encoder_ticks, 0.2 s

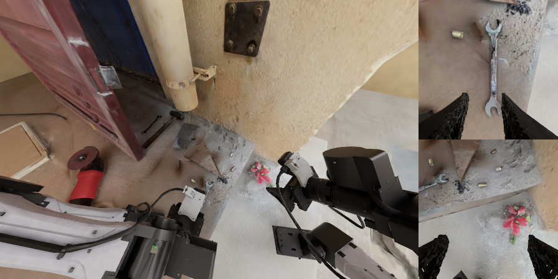R joints 30 40 43 -57 -10 -14, 159 -189 466, 41 44 -80, 73 -68 0, 93. L joints -96 79 52 -61 -26 -80, 50 88 393, 43 -7 -90, -28 -96 -6, 41. Camera 24 6 865, 58 10 -81, 10 -99 -5
2388,2504,2539,1396,1930,1884,93,955,2942,2635,1350,1754,1141,41

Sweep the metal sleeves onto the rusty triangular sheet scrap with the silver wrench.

2390,2507,2544,1397,1932,1887,94,942,2953,2604,1398,1771,1119,40
